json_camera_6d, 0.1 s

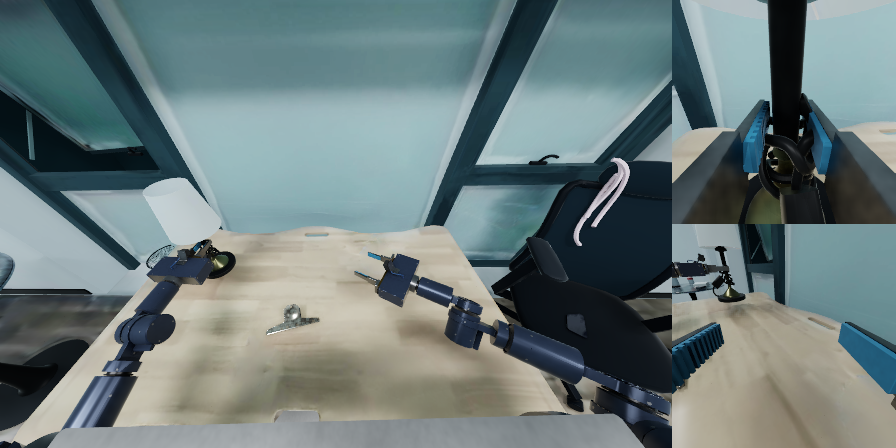R 101 140 656, -82 -24 52, 56 -55 62, 91. L -495 72 708, 7 -65 75, 100 4 -6, 26. Base. Camera 695, -2 -75 -66
{"right": {"position": [0.101, 0.140, 0.656], "rotation": [-0.131, -0.800, -0.586, 0.557, -0.548, 0.623], "gripper": 0.091}, "left": {"position": [-0.495, 0.072, 0.708], "rotation": [-0.011, -0.757, -0.654, 0.998, 0.036, -0.059], "gripper": 0.026}, "base": [0.000, 0.000, 0.000]}

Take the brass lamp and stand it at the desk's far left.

{"right": {"position": [0.101, 0.140, 0.656], "rotation": [-0.132, -0.799, -0.586, 0.557, -0.549, 0.623], "gripper": 0.092}, "left": {"position": [-0.533, 0.077, 0.715], "rotation": [-0.016, -0.757, -0.653, 1.000, -0.013, -0.009], "gripper": 0.000}, "base": [0.000, 0.000, 0.000]}
